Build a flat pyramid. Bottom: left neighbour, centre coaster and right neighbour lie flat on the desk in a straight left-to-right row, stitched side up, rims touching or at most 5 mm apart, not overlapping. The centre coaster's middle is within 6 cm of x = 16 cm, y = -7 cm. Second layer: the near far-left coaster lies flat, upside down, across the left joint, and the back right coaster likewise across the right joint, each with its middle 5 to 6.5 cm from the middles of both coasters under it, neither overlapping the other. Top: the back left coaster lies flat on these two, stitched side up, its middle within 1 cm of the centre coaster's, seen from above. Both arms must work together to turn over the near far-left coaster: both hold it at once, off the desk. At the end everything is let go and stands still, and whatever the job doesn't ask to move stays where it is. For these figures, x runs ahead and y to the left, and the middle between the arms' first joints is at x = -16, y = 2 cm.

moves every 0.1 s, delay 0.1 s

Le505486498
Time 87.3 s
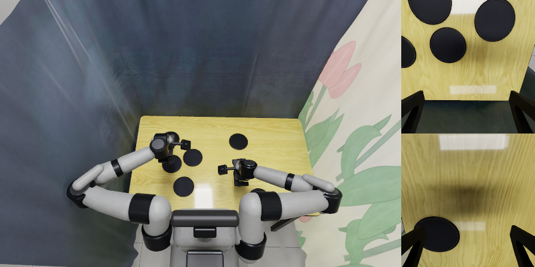C559 R540784355497600498499502600089e597696304 L455752372501600501500501400089e398688309

L502501499e510473496
L502497503e515466495
L504493506503501500500e517466496
L504494505e519467495
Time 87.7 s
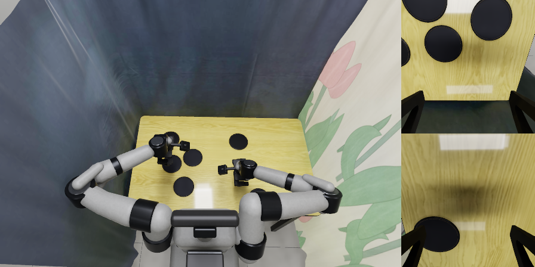C559 R540784355497600498499502600089e597696304 L454753370501600498502498400089e402679307

L504494504e521469495
L504496506503502499500e525467495
L500497508e528466494
L496497506e531465493
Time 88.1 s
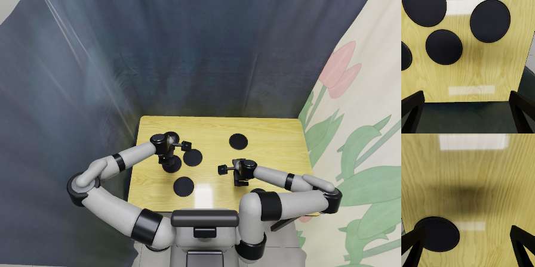C559 R540784355497600498499502600089e597696304 L456753370501600498499498400089e409669305

L497495507503499501500e528470494
L495496505502498501500
L494499504
L493501501
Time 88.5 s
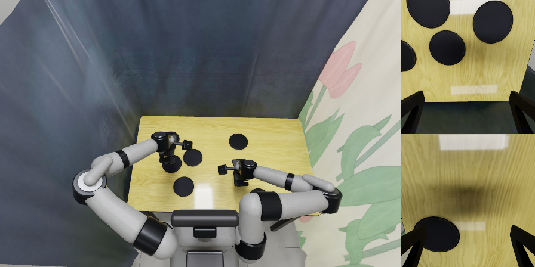C559 R540784355497600498499502600089e597696304 L457751371501600500498500400089e415663305

L495500501
L498500500
L498501500
L498501499
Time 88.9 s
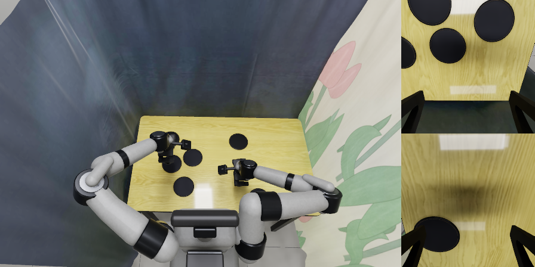C559 R540784355497600498499502600089e597696304 L456751372501600500500500400089e416661304

hold
hold
hold
hold
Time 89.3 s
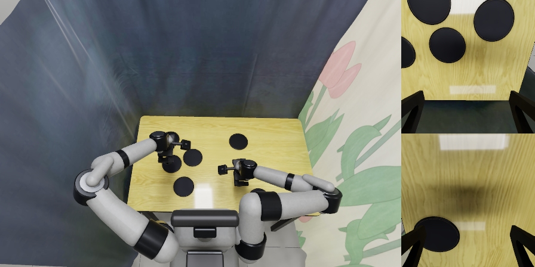C559 R540784355497600498499502600089e597696305 L455752371501600500500500400089e417661304

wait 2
R493502500500495500500 L500510504
R486503499500491499500 L499520508499501500500
R469507496499481499500 L497540514497502500500
R459509499499473499500 L496554518496503500500
R450510499499468499500e476503535 L496563520495503501500
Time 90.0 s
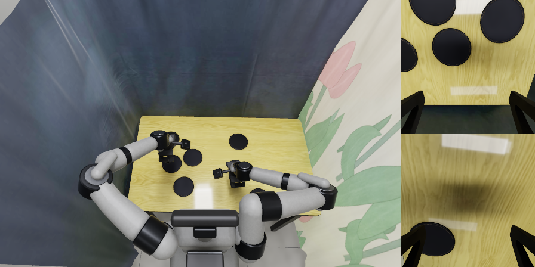C559 R532787353499600496481503598089e594698309 L454761377501600500499500400089e418665311

R447510500500466499500e471503538 L498564519495503501500
R446509502501465498500 L499564520495503500500
R445509502501465498500 L500563521495503500500
R446511498500465498500 L499560520496503500500
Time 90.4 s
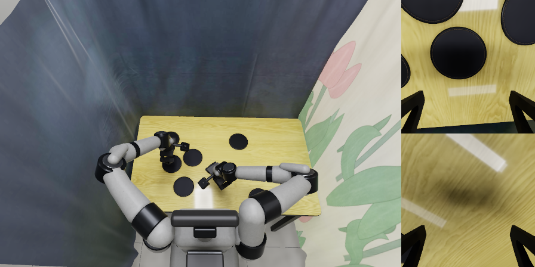C559 R512792353503600496439505579089e583702323 L451785386499600494496494400089e421680326

R446512496499465498500 L501558516495503500500
R447512497499465498500 L502546508496502499500
R446512497499465498500 L503536500497502499500
R446512496499466498500 L504521496
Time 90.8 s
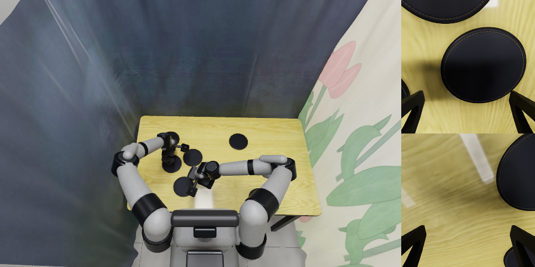C559 R491797352507600497409508540089e568707335 L450804393499600491493491401089e426695335

R446512496500466499500 L502511499
R445511495499466499500 L502506500
R447511495499467499500 L501505501
R462516496500478499500 L501504500
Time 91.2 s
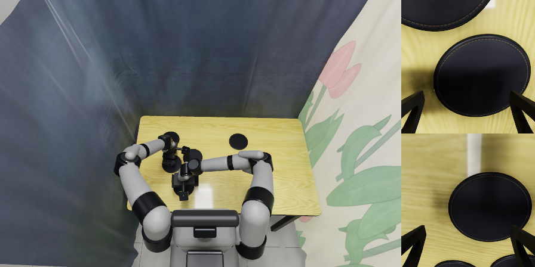C559 R472802352511599500401511493089e550713342 L450809393499599490492489401089e427698336

R477521496500489500500 L501503499
R491517497499496500500
R498511497
R498506499
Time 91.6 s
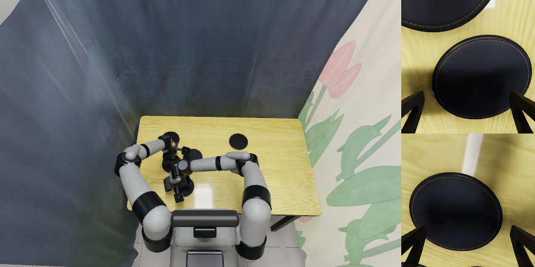C559 R464808351512599502403512478089e540718344 L450809392499599489492489401089e427699336

R498506499
R499505498
R499503498
R498501498
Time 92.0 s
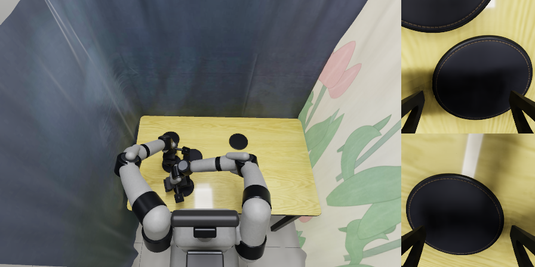C559 R464809351511599502403512478089e540719343 L451809392499599489492489401089e427699336

hold
hold
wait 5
R499504503500502500500
R497507505500505500500
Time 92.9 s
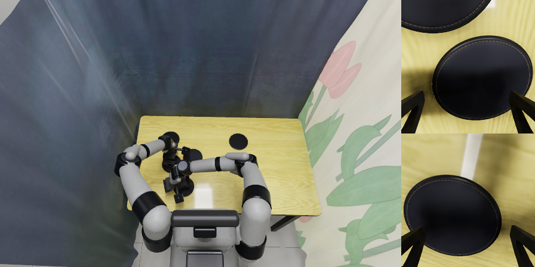C559 R463810351511599502403511478089e539719343 L451810392499599490492489401089e427699336

R498506504500504500500
R500502502
R507499503
R513499505
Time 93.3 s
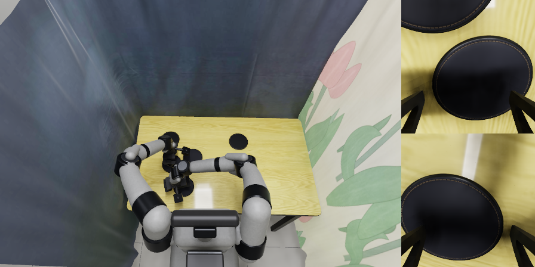C559 R463812352511599501402511481089e539720343 L451810392499599490492489401089e427699336

R524500507
R532500509
R538500511
R540500512
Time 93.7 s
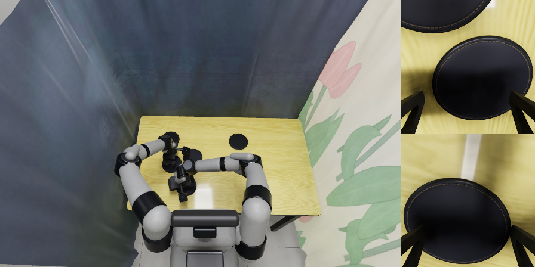C559 R470812353510600500402509481089e545718343 L451810392499599490492489401089e427699336

R539500511
R537500510
R530500508
R523500507
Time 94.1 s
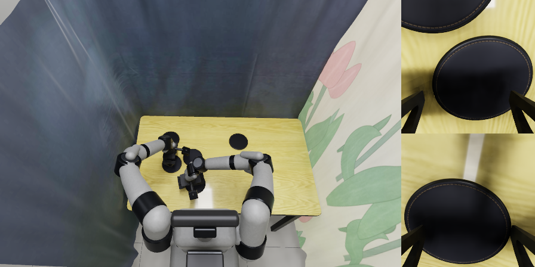C559 R482812356510600500402509481090e553714341 L451810392499599490492489401089e427699336

R517500505
R515499504
R512499503
R509500503
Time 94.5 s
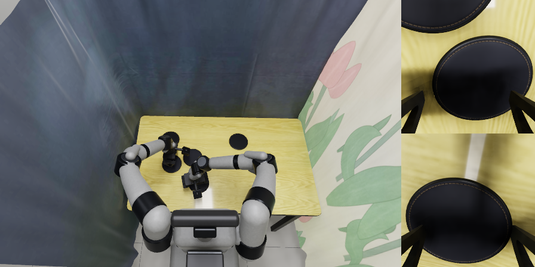C559 R487812357510600500402510482090e556713341 L451810392499599490492489401089e427699336

R506500502
R505500502
R505499502
R505500502
R504500502
R502500501
